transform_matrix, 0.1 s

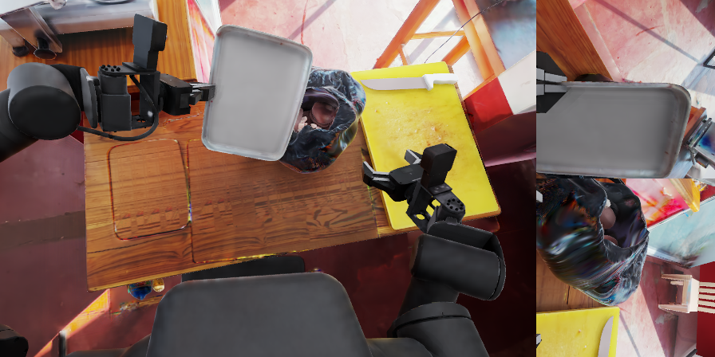R 364 -322 225, 79 23 -56, 28 -96 0, 107. L 487 87 289, 47 -62 -63, -55 -76 34, 3. Camera 150 8 859, 24 -9 -97, -2 -100 9
right matrix: 0.541 0.275 0.795 0.364 0.154 -0.961 0.228 -0.322 0.827 -0.001 -0.562 0.225; gripper: 0.107
left matrix: 0.691 -0.548 0.471 0.487 -0.182 -0.762 -0.621 0.087 0.699 0.344 -0.627 0.289; gripper: 0.003

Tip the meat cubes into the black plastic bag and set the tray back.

left matrix: 0.771 -0.478 0.421 0.477 -0.149 -0.778 -0.611 0.108 0.620 0.408 -0.670 0.265; gripper: 0.000
